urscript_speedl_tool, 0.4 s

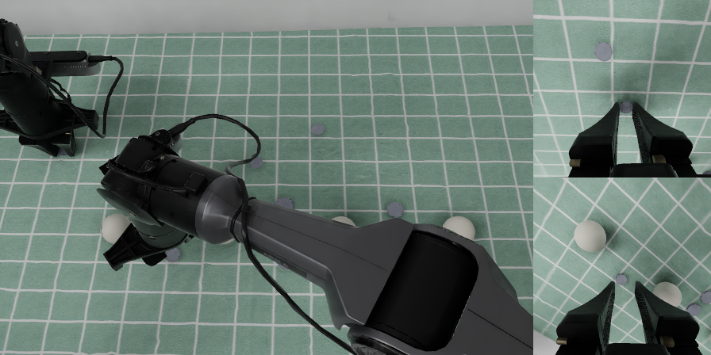R -146 644 255, -8 99 12, 80 -1 61, 29. L -325 675 417, -1 100 3, 100 1 0, 18. Camera 689, -4 88 47, 100 4 0

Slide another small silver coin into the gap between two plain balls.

speedl(in_tool([0.022, 0.108, -0.049, -0.01, 0.02, 0.14]), a=5) # right
rq_move(180) # right
speedl(in_tool([-0.009, 0.010, -0.010, 0.00, 0.00, 0.00]), a=5) # left
rq_move(224) # left
